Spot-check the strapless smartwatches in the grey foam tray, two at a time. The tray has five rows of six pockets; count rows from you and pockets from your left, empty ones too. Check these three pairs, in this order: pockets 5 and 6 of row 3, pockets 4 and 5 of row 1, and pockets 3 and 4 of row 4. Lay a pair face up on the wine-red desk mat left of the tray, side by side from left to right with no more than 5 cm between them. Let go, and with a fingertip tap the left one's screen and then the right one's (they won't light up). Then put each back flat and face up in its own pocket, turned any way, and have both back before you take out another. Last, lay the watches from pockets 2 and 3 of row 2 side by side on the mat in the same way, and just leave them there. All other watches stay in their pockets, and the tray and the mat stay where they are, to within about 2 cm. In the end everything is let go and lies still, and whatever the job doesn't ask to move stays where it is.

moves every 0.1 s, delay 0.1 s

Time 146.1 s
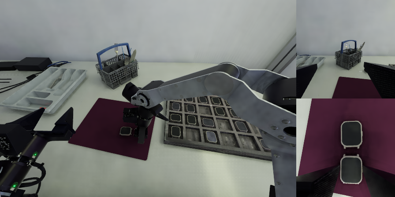C546 R492621308479598500504501600047 L427571302497505600600498503088

R501484499
R495479499
R489477498
R474480493
R462485488
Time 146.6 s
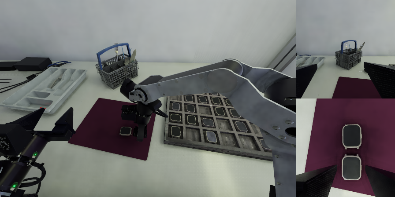C546 R490616308480598499504502600052 L427571302497505600600498503088

R461492487
R467500488
R480501493
R488501496
R496499498
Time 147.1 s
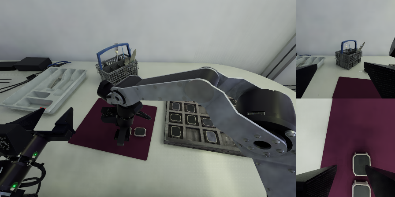C546 R476614303478598499503502600052 L427571302497505600600498503088

R499498499
R500498498
R500498498
R500498498
R500498498
R500498499
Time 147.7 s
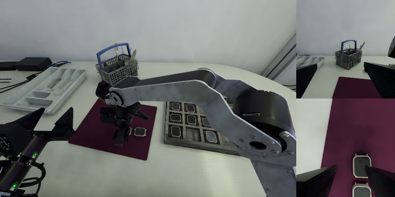C546 R475614303479598499503502600052 L427571302497505600600498503088

hold
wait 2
R500504500
R501509499
R501513499
R502515498
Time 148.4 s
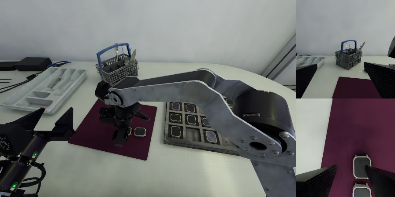C546 R475614303479598500503501600052 L427571302497505600600498503088

R502517498
R502518499
R502514499
R502509499
R504499499
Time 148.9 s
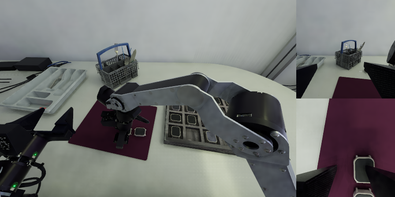C546 R475619303479598500503501600052 L427571302497505600600498503088

R506489498
R519486498
R532486498
R540494499
R541503499
R528510497
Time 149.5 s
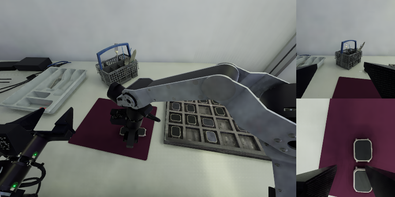C546 R486615302480598500504501600052 L427571302497505600600498503088

R516514497
R506515498
R503515498
R502511499
R502509499
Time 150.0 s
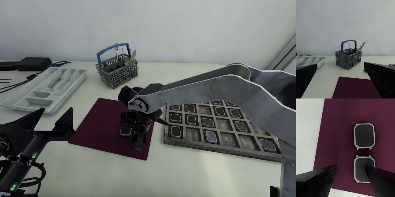C546 R491619302479598500504501600052 L427571302497505600600498503088

R502499499
R502490499
R503483507
R503480516
R501485521
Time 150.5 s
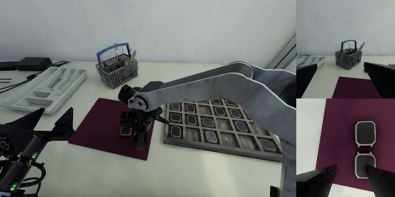C546 R492616302482598498503502600052 L427571302497505600600498503088

R501493518
R501499509
R501501503
hold
hold
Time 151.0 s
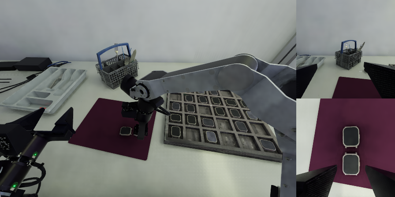C546 R492613308480598500504501600052 L427571302497505600600498503088

hold
R500508500
R501515500
R501518500
R503519498
R502516498
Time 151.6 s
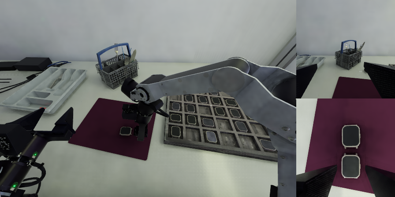C546 R492617308479598500504501600052 L427571302497505600600498503088

R502513499
R501509499
R501506499
R501502500500500500476
R500500500500500500476
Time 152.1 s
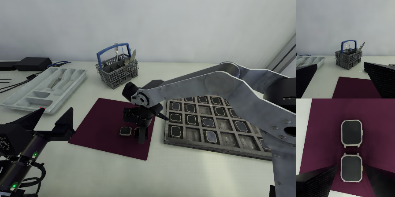C546 R492620308480598499504501600047 L427571302497505600600498503088

R500500500500500500487
R500500500500501501491
R500500500500500501491
R500500500500500500491
hold
R501494500
R500488500
R504475499500502500490
R505462501501504501490
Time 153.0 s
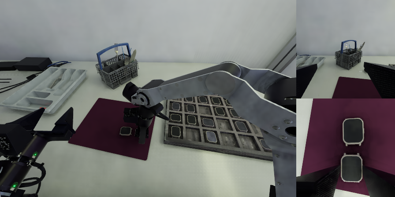C546 R493619307481598498504503600039 L427571302497505600600498503088

R525460501502512502490
R546465499502519502490
R568481494501526500490
R575493491501529499490
R577499488500532499490
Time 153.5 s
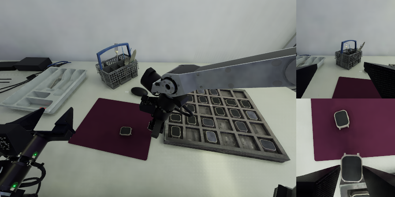C546 R511606306479598505532502595039 L427571302497505600600498503088

R577499488500534499490
R576498489501535499490
R575498489501535500490
R575499489501536500490
R575499490501537499490
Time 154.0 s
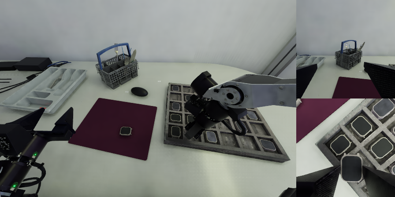C546 R546606301486598514579502561039 L427571302497505600600498503088

R575499490501535499490
R575499489501534499490
R574500488500532500490
R572501488500530500490
R562505490500524500490
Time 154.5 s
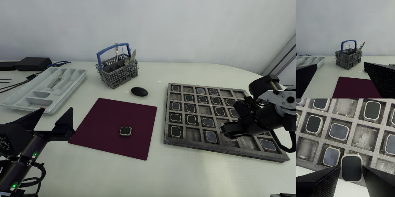C546 R581606297497598521600501508039 L427571302497505600600498503088

R552508492500518500490
R532511495500510500490
R518512497499505500490
R505508498
R502504499
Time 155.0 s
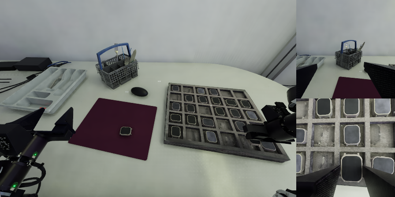C546 R599609294502598521599501486039 L427571302497505600600498503088

hold
hold
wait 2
R500504500
R500507499
R499511498
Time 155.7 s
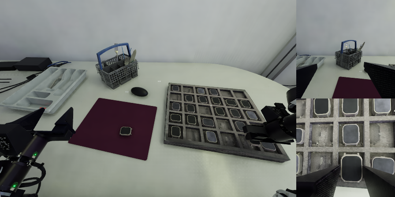C546 R600610294502598521599501486039 L427571302497505600600498503088

R498512498
R498513498
R499512498
R499510498
R499508499
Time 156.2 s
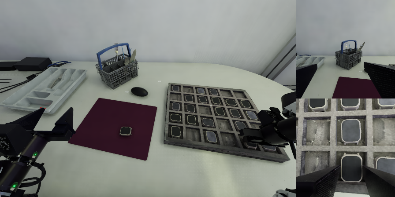C546 R600615294502598521599501486039 L427571302497505600600498503088

R499504499
R499502499
hold
hold
R499500500500500501514
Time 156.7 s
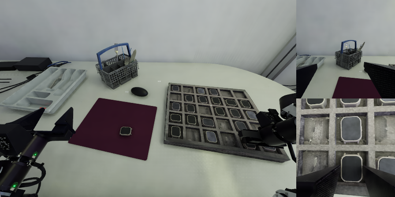C546 R599616294502598521599501486039 L427571302497505600600498503088

R499499500500500501507
R500494500
R500489500
R491480502500498499500
R482472505501495499500
